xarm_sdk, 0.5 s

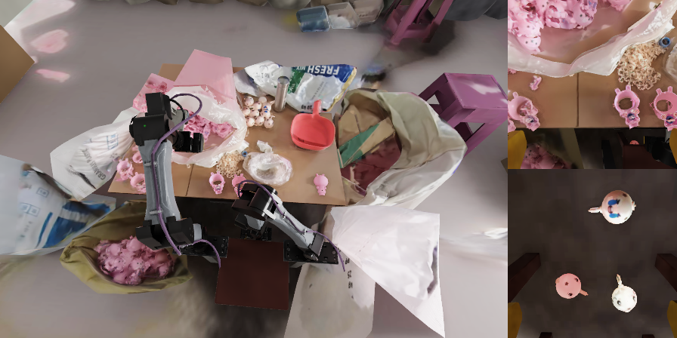R 100 -1 206, 8 2 -100, -1 -100 -2, 93. L 270 264 717, 47 2 -88, 1 -100 -1, 93. Camera -156 12 1336, 49 1 -87, 6 -100 2
right.set_servo_cartesian([100.0, -1.2, 206.5, -178.6, -4.4, -0.8])
right.set_gripper_position(850)
left.set_servo_cartesian([270.4, 264.4, 717.4, -179.2, -27.9, 0.2])
left.set_gripper_position(850)

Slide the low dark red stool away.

right.set_servo_cartesian([107.2, -4.8, 185.6, -180.2, -3.8, -1.0])
